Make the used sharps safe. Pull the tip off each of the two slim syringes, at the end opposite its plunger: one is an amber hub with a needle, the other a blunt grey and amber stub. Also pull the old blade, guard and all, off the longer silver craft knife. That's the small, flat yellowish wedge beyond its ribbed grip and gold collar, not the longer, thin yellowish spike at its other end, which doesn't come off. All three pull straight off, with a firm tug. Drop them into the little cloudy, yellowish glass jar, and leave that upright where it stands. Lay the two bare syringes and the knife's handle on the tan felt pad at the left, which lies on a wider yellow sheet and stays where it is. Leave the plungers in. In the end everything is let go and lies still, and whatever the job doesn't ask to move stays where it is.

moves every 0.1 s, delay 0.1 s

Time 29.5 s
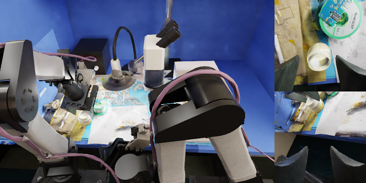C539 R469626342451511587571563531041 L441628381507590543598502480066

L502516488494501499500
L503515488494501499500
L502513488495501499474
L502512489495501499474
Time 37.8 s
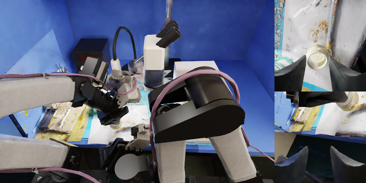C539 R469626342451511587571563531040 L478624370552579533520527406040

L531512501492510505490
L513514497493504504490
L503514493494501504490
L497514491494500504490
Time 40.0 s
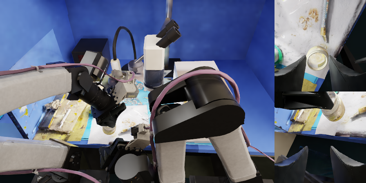C539 R469626342451511587571563531040 L471621364545585528536512408040

L476497508495477499490
L477497509496477499490
L477497510496477499490
L476497512496477499490
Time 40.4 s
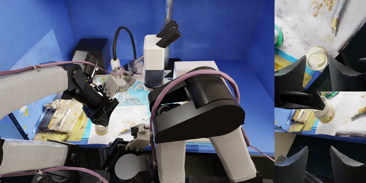C539 R469626342451511587571563531040 L464621365539586533557506418040

L476497513497477499490
L476496514498477499490
L476494517499477499490
L479494517500481499490
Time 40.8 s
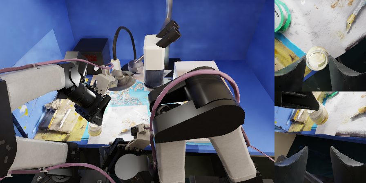C539 R469626342451511587571563531040 L457623367532588536574500433040

L482492517501484500490
L488491514502490500490
L492490512503493501490
L495490511503496501490
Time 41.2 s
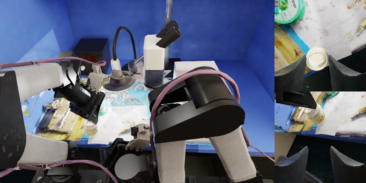C539 R469626342451511587571563531040 L453624369528588538583497444040

L496490510503497501490
L496490510504497501490
L496491510504497501490
L496493508503498501490
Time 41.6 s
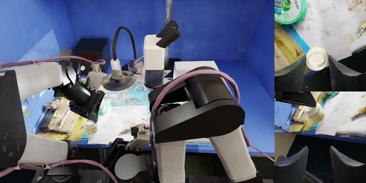C539 R469626342451511587571563531040 L453623370528588539584498446040

L497495505
L498497502
hold
hold
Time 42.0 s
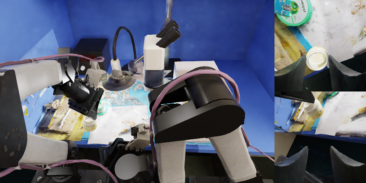C539 R469626342451511587571563531040 L452622372527587541585499447040

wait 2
L496497503501499500490
L493494506502497500490
L486491513503494499490
L481490517504492498490
L478492522504492497490
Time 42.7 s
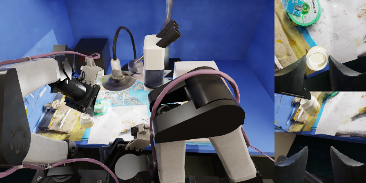C539 R469626342451511587571563531040 L448619375523586545588501453040

L480494524504493497490
L481496526504493496490
L481497526504493496490
L481498527503493496490
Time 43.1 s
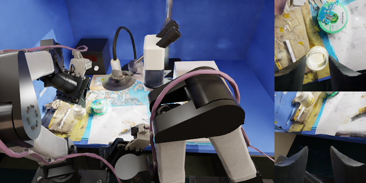C539 R469626342451511587571563531040 L439617383518583553593502464040

L482499527503494496490
L483500527503494496490
L483501527502494496490
L484502527502495496490
